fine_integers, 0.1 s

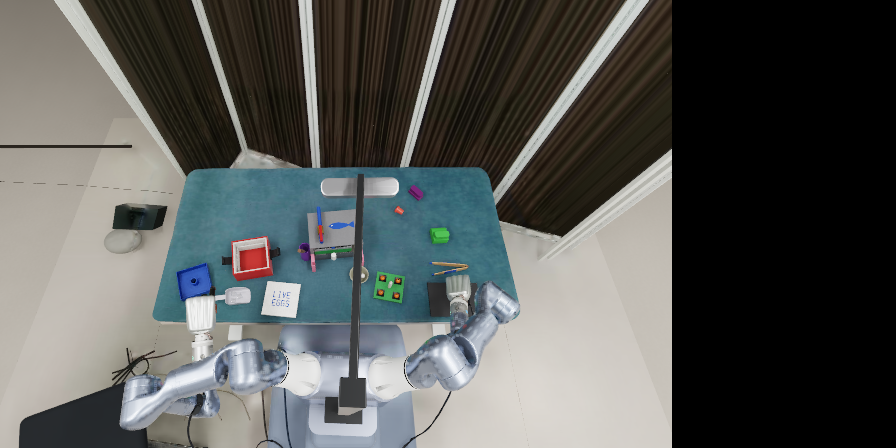R 308 -418 26, -1 1 -100, 100 0 -1, 73, tips -27 83 122, -39 143 135, -34 78 77, -48 82 65, -65 81 58. L 218 418 230, 64 1 -77, 77 2 64, 37, tips -5 96 119, 12 124 147, 13 81 72, 32 79 72, 49 80 66. Camera -114 24 1347, 48 1 -88, 2 -100 0
30781,-41821,2609,-22171,-22085,41,7271,-2674,8310,12247,-3876,14325,13505,-3422,7755,7699,-4761,8173,6451,-6528,8054,5815,21779,41768,22952,17965,18341,6606,3682,-478,9632,11938,1188,12380,14712,1309,8149,7150,3241,7855,7227,4934,8044,6589

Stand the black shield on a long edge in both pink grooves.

30707,-41788,2111,-22180,-22086,45,7042,-2695,8222,12309,-3876,14331,13505,-3422,7755,7698,-4759,8173,6448,-6528,8054,5815,21786,41745,22968,17965,18341,6606,3966,-485,9672,11884,1189,12361,14708,1309,8149,7150,3241,7855,7227,4930,8046,6578
